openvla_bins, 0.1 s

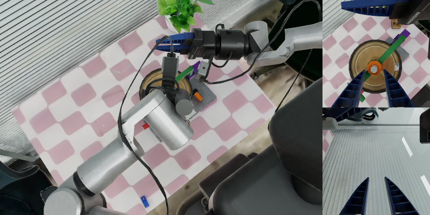R -3 -182 872, -99 3 -10, 9 -24 -97, 33. L 15 -51 905, 4 -28 96, 100 8 -2, 38. Camera 1120, 0 -25 -97

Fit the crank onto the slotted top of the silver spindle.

128 128 128 128 128 128 82 128 128 126 128 128 128 93
